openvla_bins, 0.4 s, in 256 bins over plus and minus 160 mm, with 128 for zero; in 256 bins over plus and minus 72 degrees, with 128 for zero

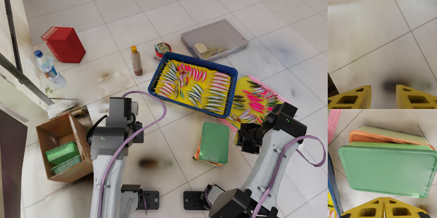R 279 118 677, -17 25 95, -21 94 -29, 0. L -112 76 640, 2 3 100, 100 -1 -2, 22. Camera 854, 0 -46 -89

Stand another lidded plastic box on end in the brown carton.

128 128 128 128 128 128 0 194 126 139 127 162 190 28
